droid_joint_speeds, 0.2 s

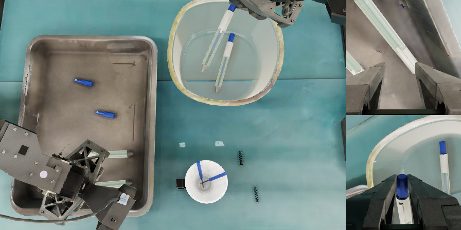R joints -28 -4 20 -18 51 96, 235 -122 191, 39 24 -89, -34 -85 -39, 11. L joints -19 5 35 1 51 10, -96 173 51, 2 1 -100, -86 50 -1, 31. Camera -157 -4 812, 26 0 -97, 1 -100 0

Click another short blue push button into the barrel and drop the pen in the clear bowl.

[-0.13, 0.35, -0.14, 0.19, 0.18, -0.33, 1.00, -0.01, 0.01, 0.00, 0.00, 0.00, 1.87, 0.54]
